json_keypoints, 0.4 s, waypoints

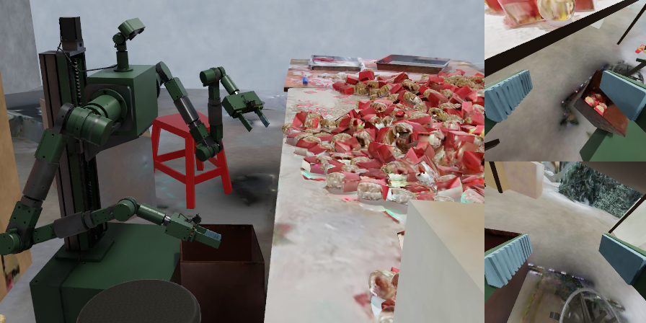R 387 -393 -206, 93 1 -37, 13 -94 30, 86. L 470 153 6, 59 -52 -62, -66 -75 0, 86. Camera 610 -1712 537, -10 93 -34, 99 11 0
{"right": {"points": [275.4, -394.1, -161.1, 379.8, -342.9, -221.9, 393.8, -442.9, -189.7]}, "left": {"points": [399.6, 215.3, 80.2, 435.5, 113.3, 5.9, 505.2, 193.2, 5.4]}}

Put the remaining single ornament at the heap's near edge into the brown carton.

{"right": {"points": [275.4, -394.2, -161.0, 379.8, -343.2, -221.8, 393.7, -442.7, -189.8]}, "left": {"points": [463.3, 265.0, 156.3, 511.2, 167.6, 82.7, 571.2, 254.5, 82.6]}}
